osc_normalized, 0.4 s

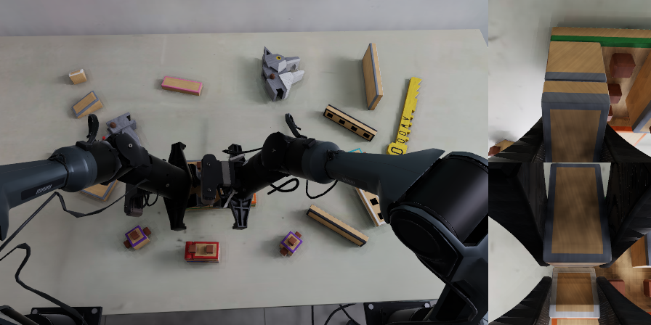R 257 29 42, 2 50 -86, 100 5 5, 31. L 255 66 59, 7 -51 -86, 100 5 5, 31. Camera 4 0 717, 44 -3 -90, -2 -100 2

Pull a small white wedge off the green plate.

[0.013, -0.004, 0.000, -0.018, 0.056, -0.012, 1.00, -0.032, 0.045, -0.112, 0.044, 0.093, -0.011, 1.00]
